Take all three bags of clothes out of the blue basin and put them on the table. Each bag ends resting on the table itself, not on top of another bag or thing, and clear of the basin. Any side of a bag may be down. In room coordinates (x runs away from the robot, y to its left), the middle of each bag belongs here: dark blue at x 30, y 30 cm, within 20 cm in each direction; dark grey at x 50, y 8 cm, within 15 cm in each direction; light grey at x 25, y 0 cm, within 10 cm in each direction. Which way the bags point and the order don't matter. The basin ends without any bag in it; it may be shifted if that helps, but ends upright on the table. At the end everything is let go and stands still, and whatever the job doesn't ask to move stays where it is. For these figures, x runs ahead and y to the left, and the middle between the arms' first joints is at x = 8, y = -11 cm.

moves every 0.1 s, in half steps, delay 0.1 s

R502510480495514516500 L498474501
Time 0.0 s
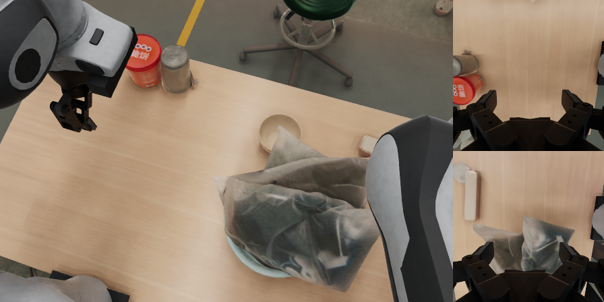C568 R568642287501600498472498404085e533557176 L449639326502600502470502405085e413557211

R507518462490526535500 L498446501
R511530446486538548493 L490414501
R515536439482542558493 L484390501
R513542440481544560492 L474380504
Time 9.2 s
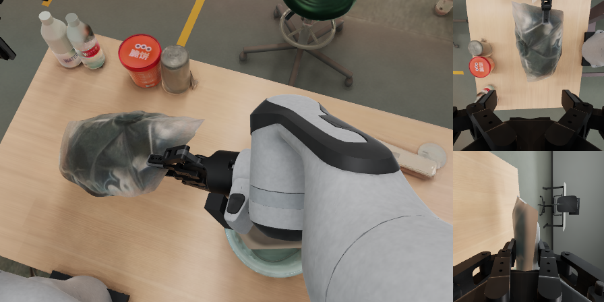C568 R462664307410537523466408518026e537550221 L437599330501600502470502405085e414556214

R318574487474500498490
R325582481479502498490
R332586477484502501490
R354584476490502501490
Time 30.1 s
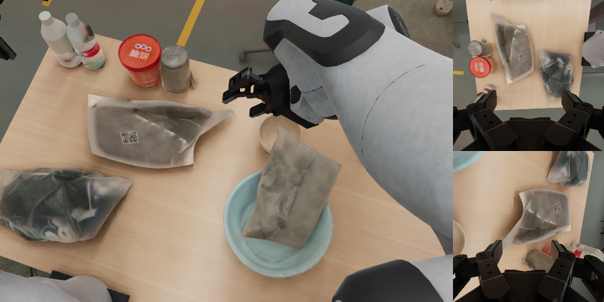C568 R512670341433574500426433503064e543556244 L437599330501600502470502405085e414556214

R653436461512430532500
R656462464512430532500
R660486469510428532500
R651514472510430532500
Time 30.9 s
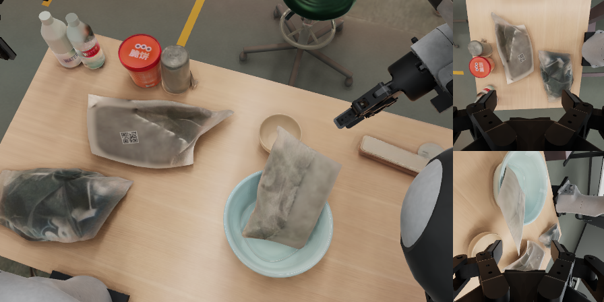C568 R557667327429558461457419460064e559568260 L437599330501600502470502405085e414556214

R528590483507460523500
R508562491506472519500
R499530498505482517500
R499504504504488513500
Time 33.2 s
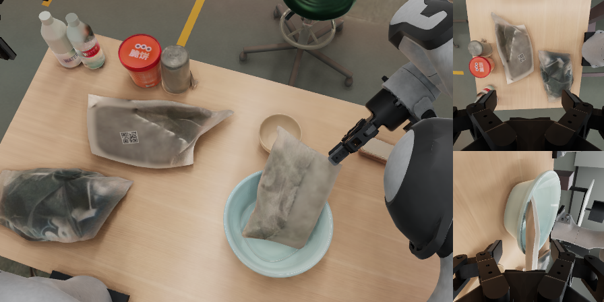C568 R551687317431550447474415454064e560577269 L437599330501600502470502405085e414556214

R448522466508508498500
R459516475508508498487
R469510480508508498487
R479502488508508498474
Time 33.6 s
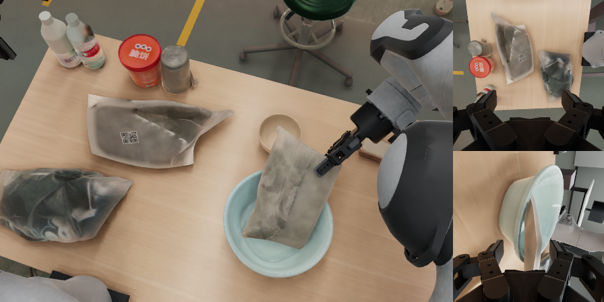C568 R546690313431550447475415454052e559575268 L437599330501600502470502405085e414556214

R487498493508508498482
R491496499507508496468
R492496500507508496476
R493498498505506496474
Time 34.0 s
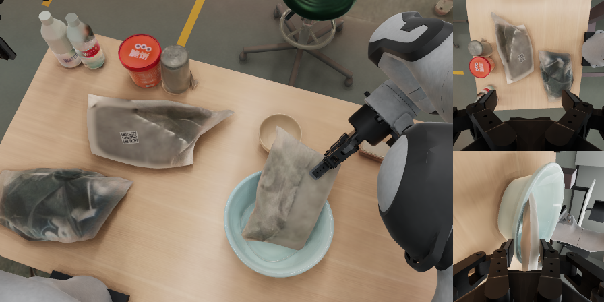C568 R545690313431551448474416453026e558574267 L437599330501600502470502404085e414556214

R495502497503506497483
R495504497503506497483
R495502497502504499491
R497500499502504499492
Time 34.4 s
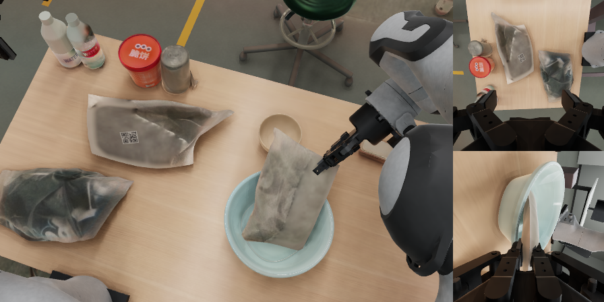C568 R545690313431551449473416452008e558573266 L437599330501600502470502405085e414556214

R497500499502504499492
R497476499502504499492
R496452499
R493418498
R488390495
R477360494
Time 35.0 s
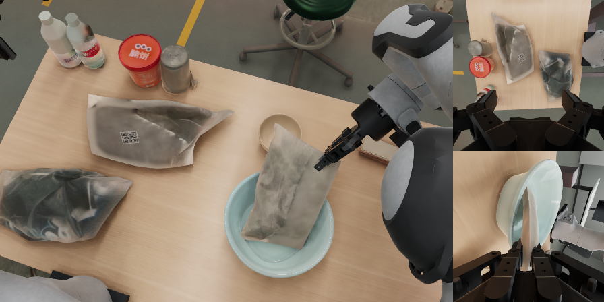C568 R545683315431552450473418450008e557570263 L437599330501600502470502405085e414556214

R469344495497504499493
R474382491497504497493
R477426488495504497493
R483468486494504500493
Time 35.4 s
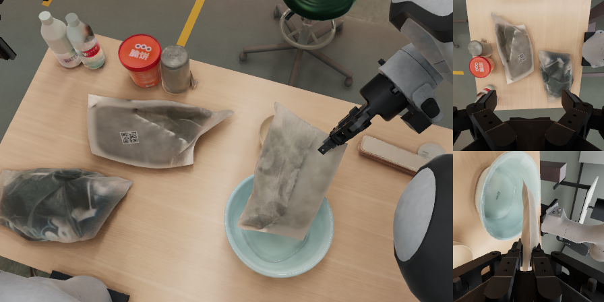C568 R543664317431554452472419449008e556564256 L437599330501600502470502405085e414556214

R488494483492504500493
R490502482492504500493
R491500484494502500493
R493498490
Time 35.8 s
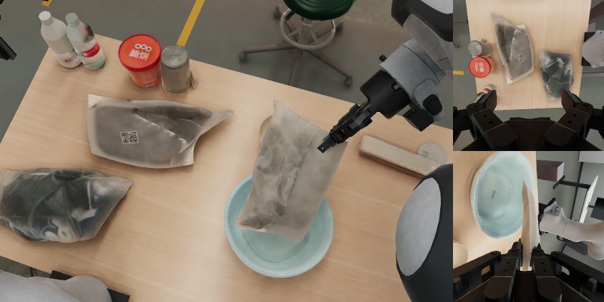C568 R542664315431553451472418451008e555563254 L437599330501600502470502405085e414556214

R494494495
R496494499
R496492501
R498494501
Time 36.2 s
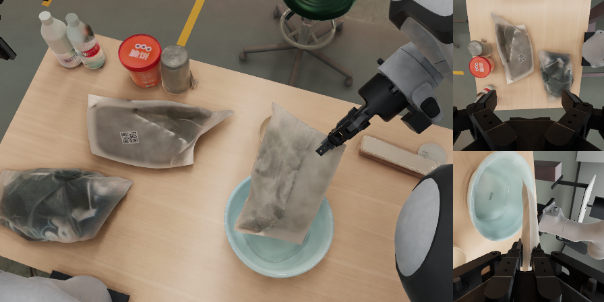C568 R541664314431553450472417452008e555563254 L437599330501600502470502405085e414556214

R498494501
hold
hold
hold
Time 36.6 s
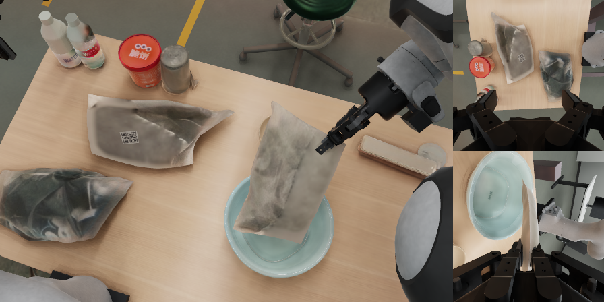C568 R541663314431553451472417451008e555562253 L437599330501600502470502405085e414556214

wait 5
R469502493495498497493
R435500485491494497493
R392508475485488492493
R360514468484484488493
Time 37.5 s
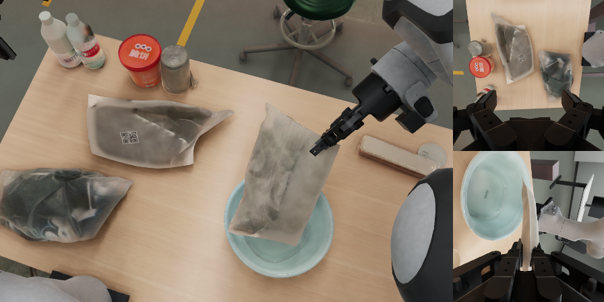C568 R535663313432551447472415455008e552562254 L437599330501600502470502405085e414556214

R340530463481480487493
R336544463483480484493
R340566463482482483493
R348584469482482483493
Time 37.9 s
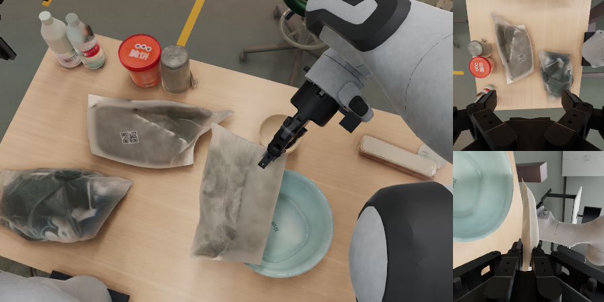C568 R509666306442548435472412461008e545563255 L437599330501600502470502405085e414556214

R365606477481484485493
R380620483481484487493
R406620495484488490493
R425616507489492493493
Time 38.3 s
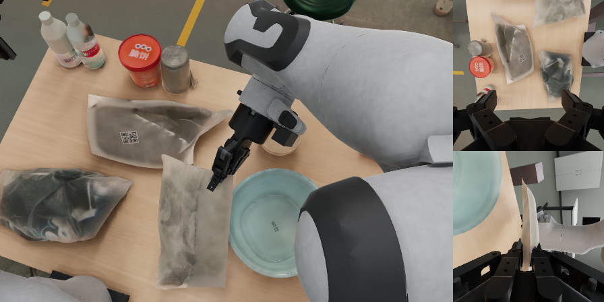C568 R489680298452545425468411467008e537568262 L437599330501600502470502405085e414556214

R446600516494496495493
R461586523
R472570523
R476560524
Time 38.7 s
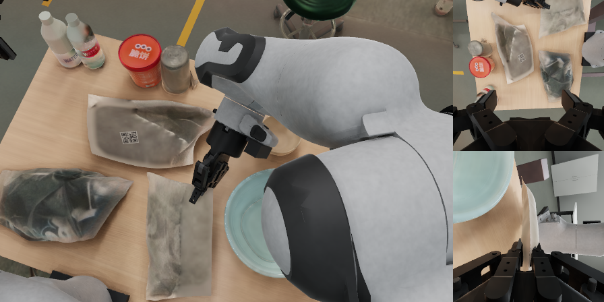C568 R483692297454543422467411469008e533575269 L437599330501600502470502405085e414556214

R483550526510502497540
R490544528515500493540
R495540531520500492540
R499540530524498489540
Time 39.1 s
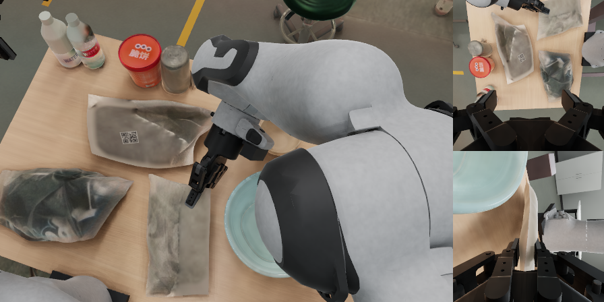C568 R482697300454547425465413467027e532577271 L437599330501600502470502405085e414556214

R504540526527498485537
R509538522528498483529
R516536518528496483520
R520534517528496481512
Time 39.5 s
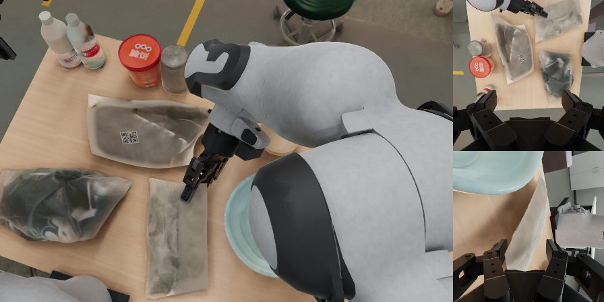C568 R481702303456557431460418458060e531576270 L437599330501600502470502405085e414556214

R518526511522496485500
R517518507515496489500
R514512504510494493500
R514512504508494493500
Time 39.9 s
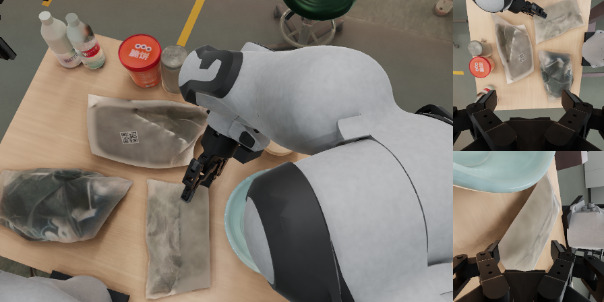C568 R482703304458563434457423453064e530575268 L437599330501600502470502405085e414556214

R512512505508494493500
R511512503506496494500
R507510502505496496500
R504506501
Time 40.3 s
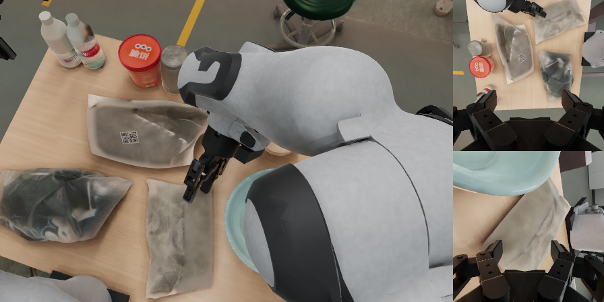C568 R483704305461565435456425451064e530574267 L437599330501600502470502405085e414556214

R503504501
hold
hold
hold
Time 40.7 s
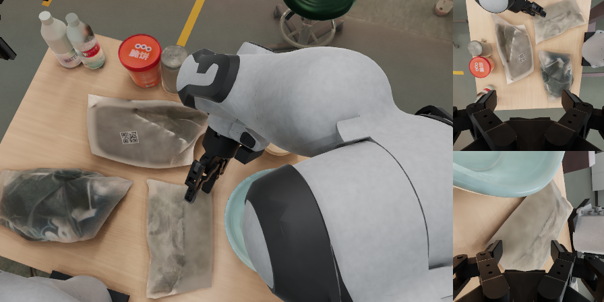C568 R484705305462566436456426450064e530574267 L437599330501600502470502405085e414556214

hold
R513494523507500496500
R527488546514500491500
R537472566516500491500
R543456577514502491500
R539432574509502495500
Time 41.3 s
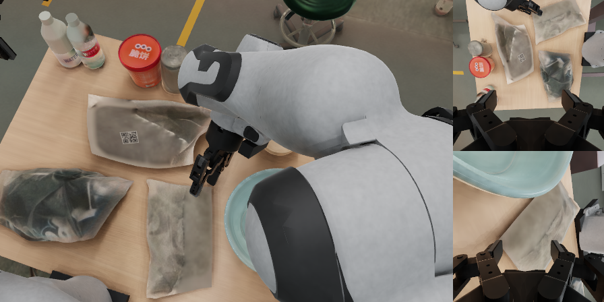C568 R488703311465573441453432444064e531572265 L437599330501600502470502405085e414556214

R535412567
R532386555
R530366549
R529354546494500500500
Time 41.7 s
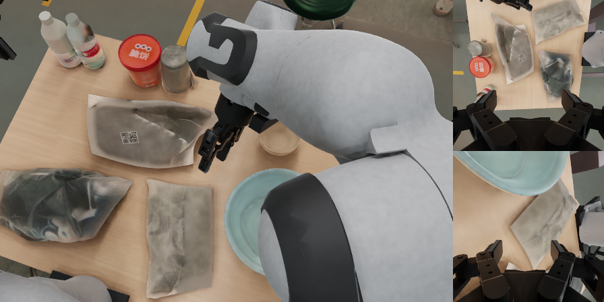C568 R493689321465575444452435441064e533569262 L437599330501600502470502405085e414556214

R528350542494500500500
R521392527494500500500
R513438515494500500500
R508478504492498500500
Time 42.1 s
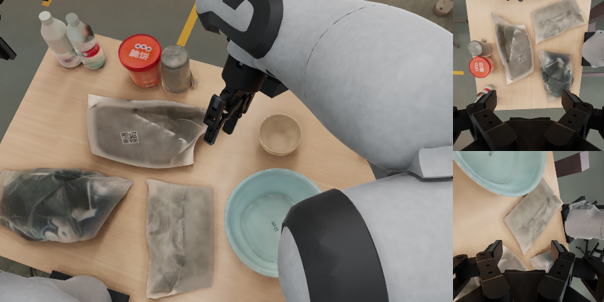C568 R496670326465576445451436441064e536565258 L437599330501600502470502405085e414556214

R503498497490498501500
R503502497490498501500
R504502499492498500500
R503500503494500500500
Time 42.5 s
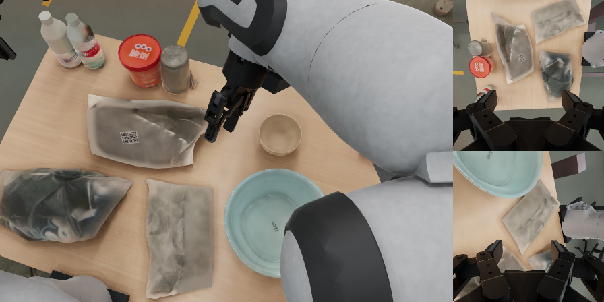C568 R496670325466575443452434442064e536565258 L437599330501600502470502405085e414556214

R502500508
R502498508
R499498504
hold
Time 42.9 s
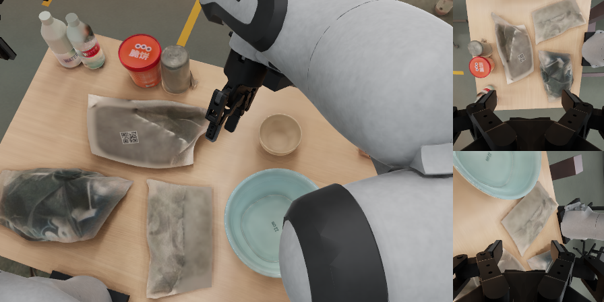C568 R496670326465574442452433444064e536566259 L437599330501600502470502405085e414556214

hold
hold
hold
hold
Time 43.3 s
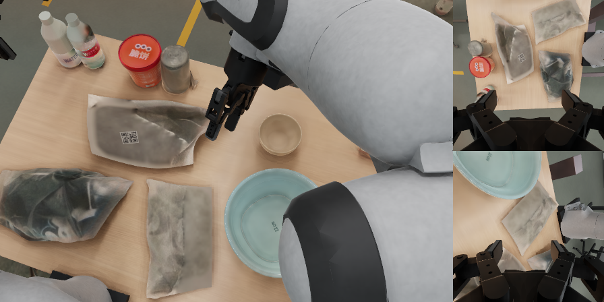C568 R496670326465574442452433444064e536566259 L437599330501600502470502405085e414556214

hold
hold
hold
hold
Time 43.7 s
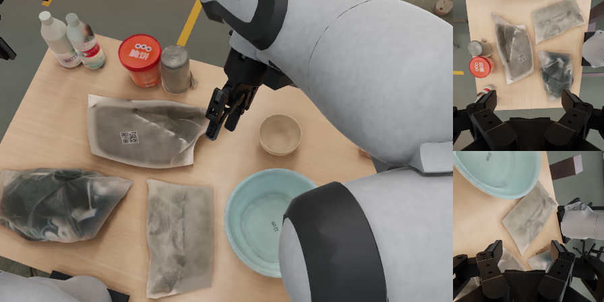C568 R496670326465574442452433444064e536566259 L437599330501600502470502405085e414556214

hold
hold
hold
hold
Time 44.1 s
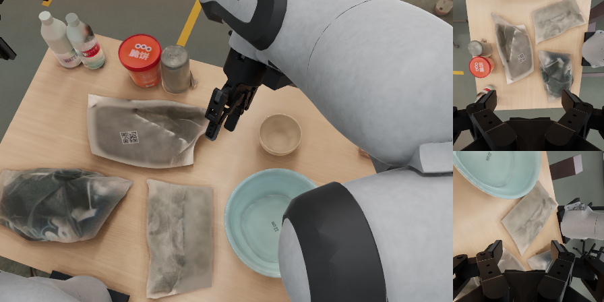C568 R496670326466574442452433444064e536566259 L437599330501600502470502405085e414556214

hold
hold
hold
hold
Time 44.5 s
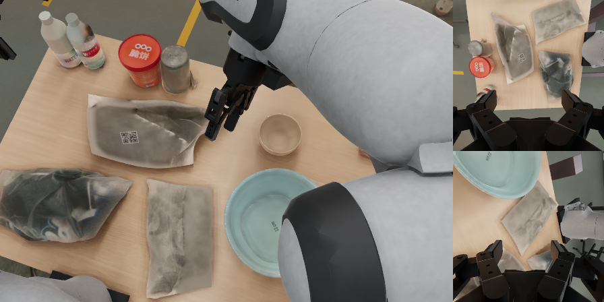C568 R496670326466574442452433444064e536566259 L437599330501600502470502405085e414556214

done
